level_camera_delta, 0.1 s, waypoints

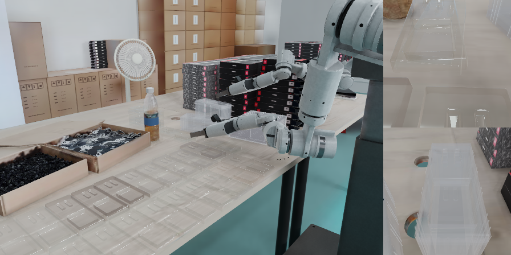R 160 312 1480, -64 39 66, 72 0 69, 94. L 39 425 1258, -72 36 59, 64 1 77, 94. Camera 478, 0 31 95, 100 0 0

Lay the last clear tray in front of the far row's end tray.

R500499501500501499499 L442481519502495501500
